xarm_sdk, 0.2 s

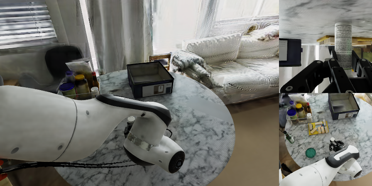R 615 -218 59, 38 83 -40, -91 42 -1, 28. Camera 230 -571 602, 65 51 -57, 60 -80 -2
arm.set_servo_cartesian([615.3, -218.2, 59.4, -179.0, 66.2, -113.7])
arm.set_gripper_position(272)

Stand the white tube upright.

arm.set_servo_cartesian([613.2, -218.2, 60.3, -179.4, 66.3, -113.6])
arm.set_gripper_position(1)
